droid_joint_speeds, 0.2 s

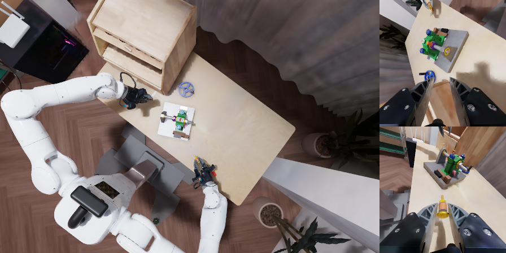R joints 57 -3 -100 -102 37 -24 26, 344 -265 83, 37 71 -60, 93 -25 27, 22. L joints -26 -34 52 -99 -17 -20 -25, 461 154 165, 26 -58 -77, -66 48 -58, 32. Camera 429 -148 1280, 4 3 -100, 58 -81 0

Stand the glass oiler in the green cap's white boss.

[-0.15, -0.26, 0.39, -0.22, -0.38, 0.08, -0.09, 1.00, 0.00, 0.00, 0.00, 0.00, 0.00, 0.00, 0.00, 0.63]
